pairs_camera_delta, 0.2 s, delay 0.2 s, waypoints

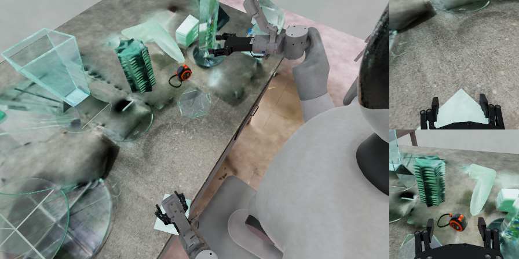R 77 -306 702, -88 -18 43, 38 -82 43, 71. L -89 245 662, -50 -34 79, 81 -51 29, 67. Camera 711, 0 -49 -87

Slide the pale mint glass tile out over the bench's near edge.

L: position x=+8 y=-1 z=-22 rotation rx=-0.8 ry=+0.5 rz=-0.1 grip=+1
